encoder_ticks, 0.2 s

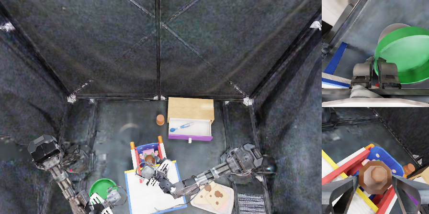R joints 25 15 -4 -58 72 66, -31 30 227, 66 49 -57, 74 -56 37, 50. L joints -53 1 20 21 74 -106, -220 219 132, 25 -22 -94, 71 70 3, 5. Camera -231 -23 1260, 43 1 -90, 2 -100 0
2328,2221,2008,1393,2870,2796,50,1445,2065,2279,2287,2890,845,5

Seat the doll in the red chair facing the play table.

2297,2196,1987,1455,2842,2763,9,1448,2071,2279,2285,2893,847,0
